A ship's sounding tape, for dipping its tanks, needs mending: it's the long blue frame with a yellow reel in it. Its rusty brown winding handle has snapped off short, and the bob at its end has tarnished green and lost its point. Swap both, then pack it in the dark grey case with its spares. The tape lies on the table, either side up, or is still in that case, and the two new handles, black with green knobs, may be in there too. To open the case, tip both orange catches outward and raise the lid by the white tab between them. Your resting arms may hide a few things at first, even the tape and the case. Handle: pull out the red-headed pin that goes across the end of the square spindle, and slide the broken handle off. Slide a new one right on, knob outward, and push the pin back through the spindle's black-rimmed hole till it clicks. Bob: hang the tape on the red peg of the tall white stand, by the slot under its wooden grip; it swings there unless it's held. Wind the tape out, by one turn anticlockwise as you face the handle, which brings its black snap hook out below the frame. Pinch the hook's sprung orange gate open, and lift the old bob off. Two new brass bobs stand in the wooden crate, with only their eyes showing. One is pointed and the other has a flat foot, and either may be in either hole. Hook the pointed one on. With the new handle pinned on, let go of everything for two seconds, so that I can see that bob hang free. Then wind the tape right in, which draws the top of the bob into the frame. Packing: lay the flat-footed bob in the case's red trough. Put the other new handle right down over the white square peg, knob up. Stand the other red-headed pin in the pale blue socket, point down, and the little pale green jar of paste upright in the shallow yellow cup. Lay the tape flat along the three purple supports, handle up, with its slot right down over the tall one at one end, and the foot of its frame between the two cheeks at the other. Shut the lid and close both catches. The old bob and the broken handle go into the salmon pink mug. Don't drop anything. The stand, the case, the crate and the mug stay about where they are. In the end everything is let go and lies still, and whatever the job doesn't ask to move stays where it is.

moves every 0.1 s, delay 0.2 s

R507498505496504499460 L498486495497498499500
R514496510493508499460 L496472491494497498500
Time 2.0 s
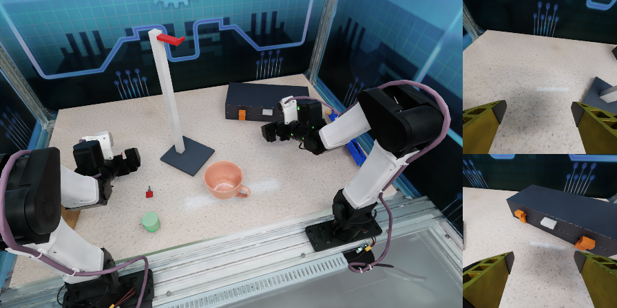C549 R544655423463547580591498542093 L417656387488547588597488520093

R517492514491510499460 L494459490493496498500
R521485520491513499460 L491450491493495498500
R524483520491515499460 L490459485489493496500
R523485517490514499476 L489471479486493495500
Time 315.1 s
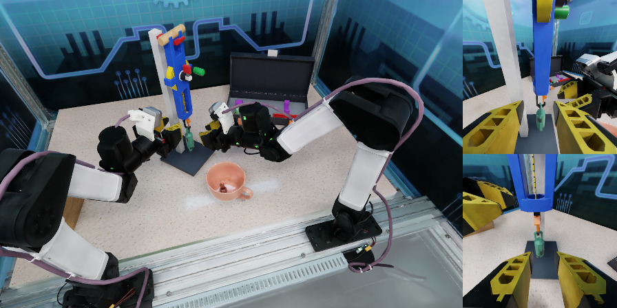C549 R483640395415527545547501588034 L466625391553501585585500447043

R495509497503498502500 L501505498
R496508497502498501500
R496505497502498501500
R496503497503498501500
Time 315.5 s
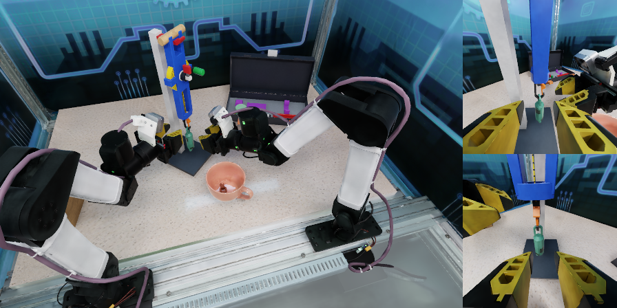C549 R483643396415527545547501588034 L466630390554505584584500446043

R496506497502498501500
R496509496
R496509496
R497505496
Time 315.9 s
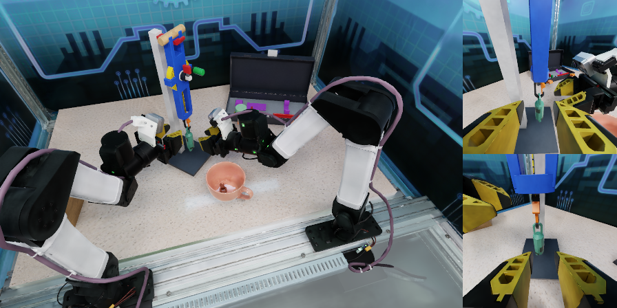C549 R482645396414526545547501588034 L466630390554505584584500446043

R497502496502498501500
R497500496502498501500
R497501496
R498502495
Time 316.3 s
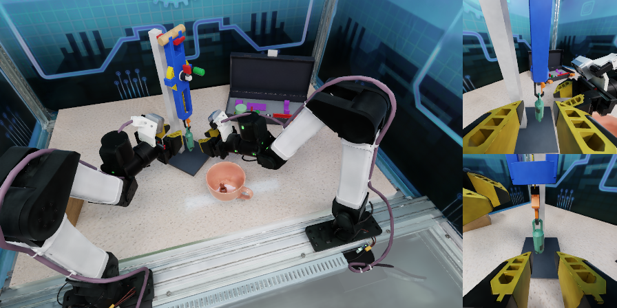C549 R482646396414526545547501588034 L466630390554505584584500446043

R498502495
R498502496
R498501497
hold
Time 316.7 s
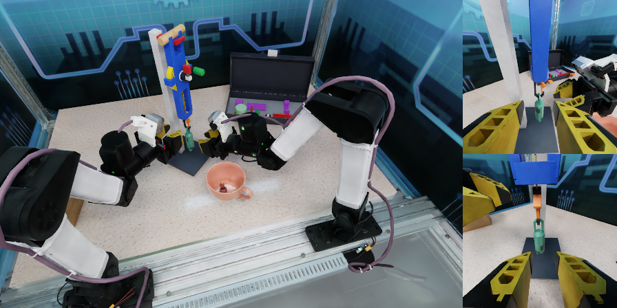C549 R482647396414525545546500589034 L466630390554505584584500446043

hold
hold
hold
hold
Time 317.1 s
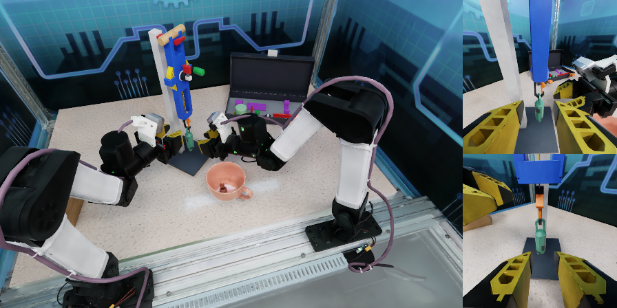C549 R481647395414525544545500589034 L466630390554505584584500446043

L503499505500498499493
L508500509499495499493
L510500513499492499495
L510501518500490499500
L505501522499488499500
L503499524500488499500
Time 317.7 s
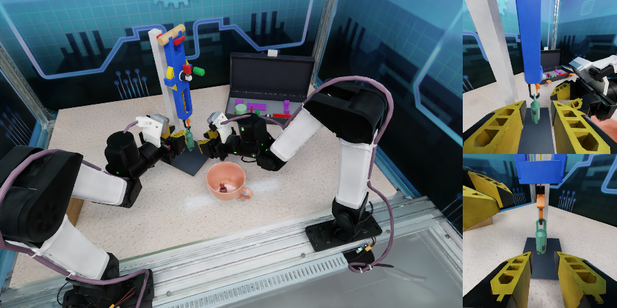C549 R481647395414525544545500589034 L469631390553506585585500447036

L500495520501490499500
L500496519501492498500
L500497518500494498500
L501497516500496498500
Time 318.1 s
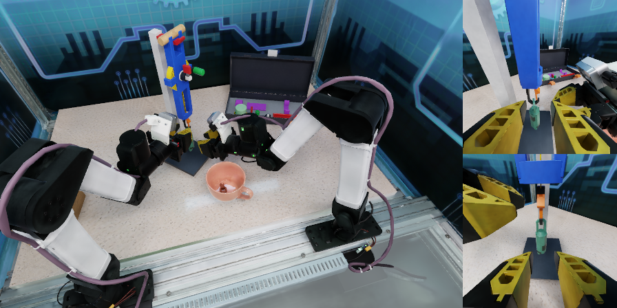C549 R481647395414525544545500589034 L471632393547507588588501453036

L502496515501497498500
L503497515
L504498514
L504496515
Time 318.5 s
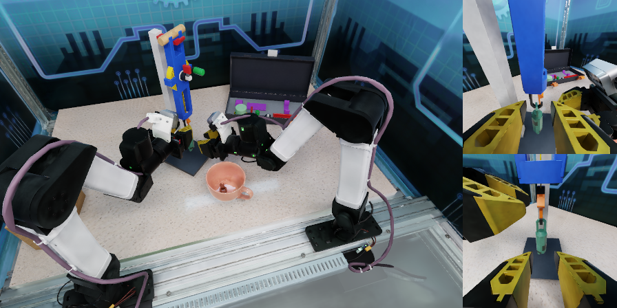C549 R481647395414525544545500589034 L471632396544507589590501456036

L505496515
L504497514
L503497512
L502497509
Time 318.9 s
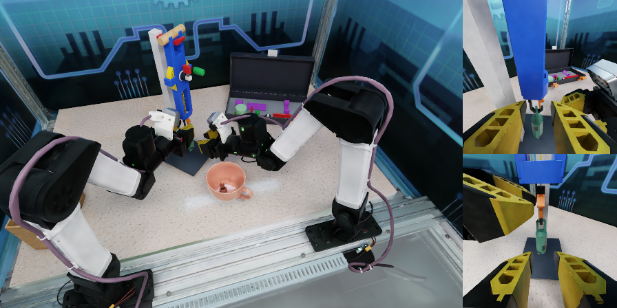C549 R481647395414525544545500589034 L472632398544507590590501456036

L501497509
L501497509
L501497509
L501498507
L501499504
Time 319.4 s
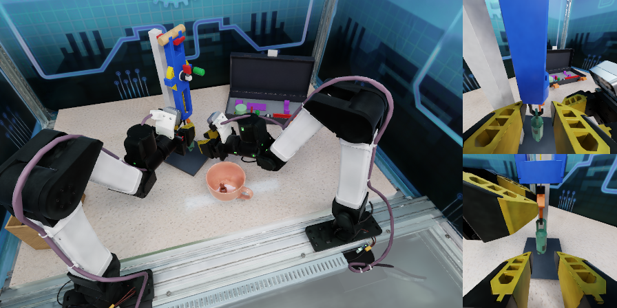C549 R481647395414525544545500589034 L473632399544506590590501456036

hold
hold
L500498500
L500498500
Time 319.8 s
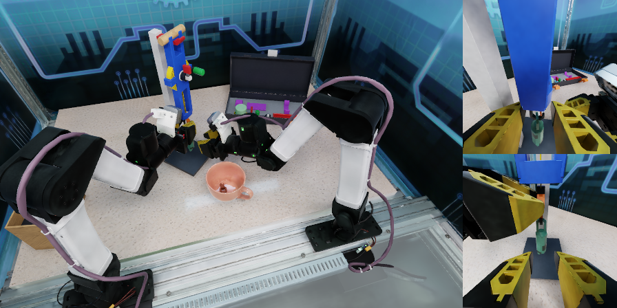C549 R481647395414525544545500589034 L473632401543506590590500457036

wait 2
L500499500500500500464
L500499500500500500464
L501499500500500500483
L500499500500500500483
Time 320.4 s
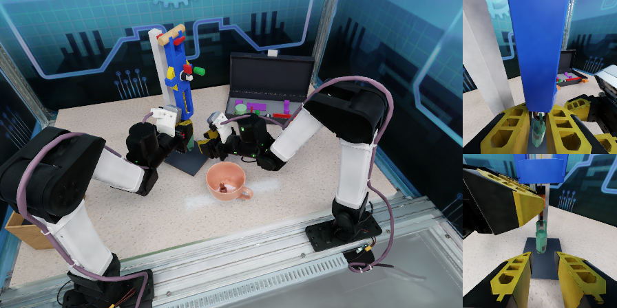C549 R481647395414525544545500589034 L473631401542506590591500458018

L500499500500500500483
hold
hold
hold
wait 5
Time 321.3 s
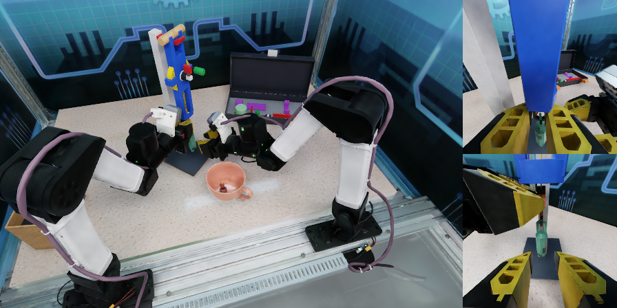C549 R481647395414525544545500589034 L473631401542506590591499458018

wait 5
R497503503500498500506
R493507505500497500506
R489508507500495501500
R485501509502495503500
R481491511504494505500
R483493512504495504500
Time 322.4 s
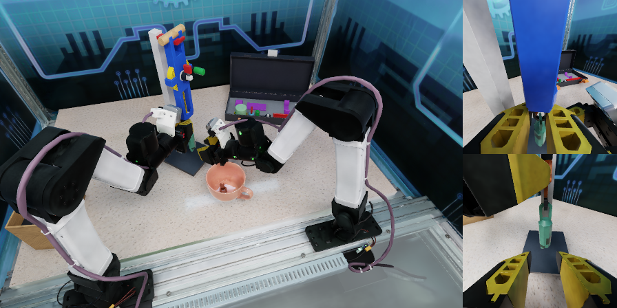C549 R480653394413529539542502591039 L473631401542506590591499458018

R485493511503496504500
R487492511504498504500
R490487511504499504500
R490487511504500504500
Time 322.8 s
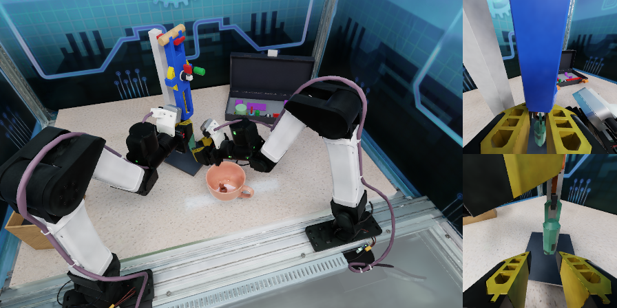C549 R476655394411529535537503593039 L473631401542506590591499458018

R489488512504500503500
R489488511504500503500
R489489511504500503500
R489490511503500503500
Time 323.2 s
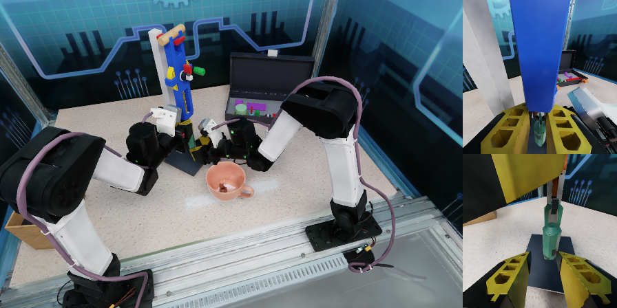C549 R474655395410528534537503593039 L473631401542506590591499458018

R490490511503500503500
R493490510503501503500
R495489508503501503500
R495489508503501503500
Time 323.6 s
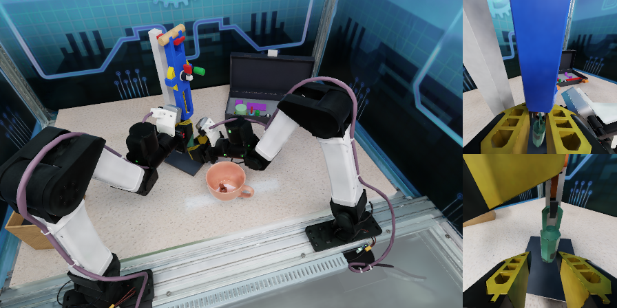C549 R472655397410527535537503593039 L473631401542506591591499458018

R496489509503501503500
R496489509503501503500
R496489508503501502500
R497491505502500502500
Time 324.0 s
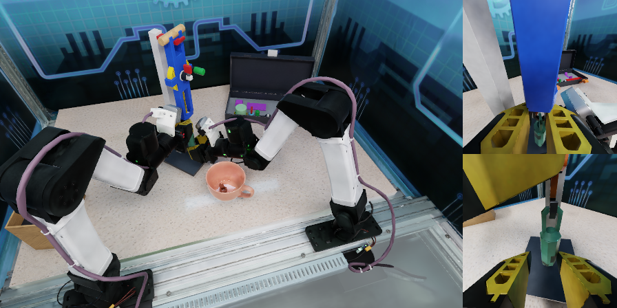C549 R472655397410527535537502593039 L473631401542506591591499458018

R498495503
R500497502
R500498501
hold
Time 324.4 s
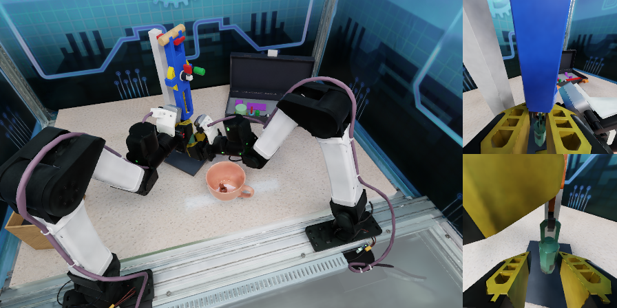C549 R470653398410525535536502593039 L473631401542506591591499458018

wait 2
R501499502
R502499504
R503499505
R502499505
R501500502
hold
R500502499
